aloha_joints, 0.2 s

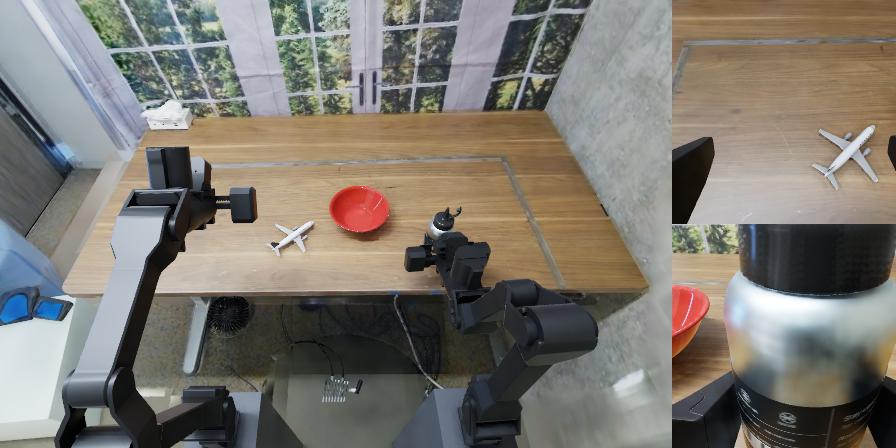R joints 3 96 18 64 0 0, 392 -229 90, 97 5 -24, 5 -100 -1, 50. L joints -1 69 75 -45 0 0, 351 247 288, 77 0 -63, 0 -100 0, 86. Camera -112 6 795, 62 1 -79, -1 -100 -3
[-0.015, 1.209, 1.301, -0.777, -0.006, -0.003, 1.00, 0.056, 1.677, 0.319, 1.122, -0.002, 0.005, 0.59]

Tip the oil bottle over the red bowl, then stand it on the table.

[-0.015, 1.209, 1.301, -0.777, -0.006, -0.003, 1.00, 0.056, 1.677, 0.319, 1.122, -0.002, 0.005, 0.52]
